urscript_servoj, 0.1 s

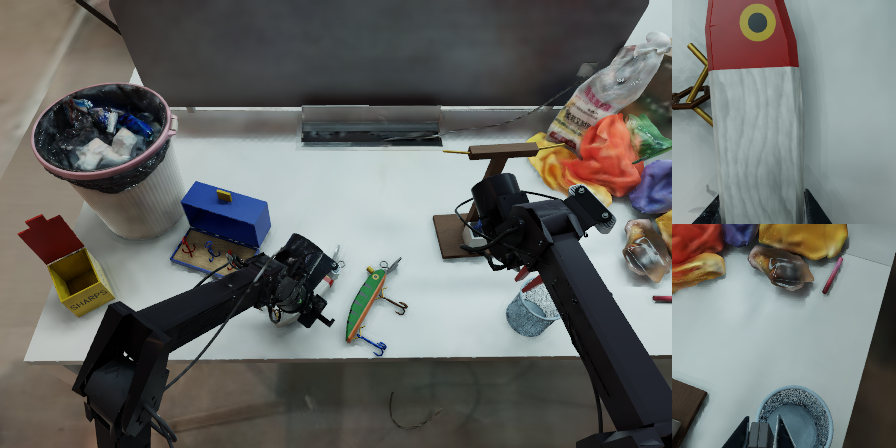R joints 14 99 101 -74 50 74, 392 -335 254, 36 -70 -62, -90 -42 -5, 12. L joints -31 114 79 -36 -3 6, 381 86 25, 28 -14 -95, -57 -82 -5, 35. Camera -1 6 867, 57 2 -82, 5 -100 1
servoj([0.2476, 1.7212, 1.7554, -1.2908, 0.8734, 1.2896]) # right
rq_move(222) # right
servoj([-0.5489, 1.9936, 1.3842, -0.6207, -0.0437, 0.1014]) # left
rq_move(153) # left

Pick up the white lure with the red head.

servoj([0.2944, 1.8243, 2.0132, -1.5168, 0.5397, 1.4090]) # right
rq_move(255) # right
servoj([-0.5423, 1.9278, 1.4474, -0.7295, -0.0322, 0.0958]) # left
rq_move(255) # left
